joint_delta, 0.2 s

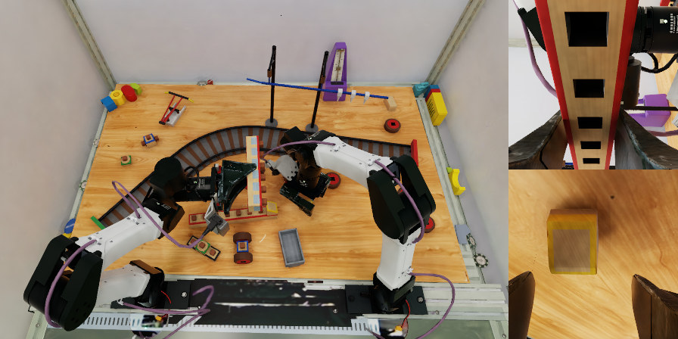R joints 35 109 77 -59 -3 -22, 256 -130 39, -5 5 -100, 84 -55 -6, 69. L joints -28 67 25 42 60 89, 233 41 245, 4 -100 2, -1 -2 -100, 31. Camera -178 10 953, 51 3 -86, 2 -100 -2

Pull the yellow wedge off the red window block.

R437435438477392525501 L434512534463452520487
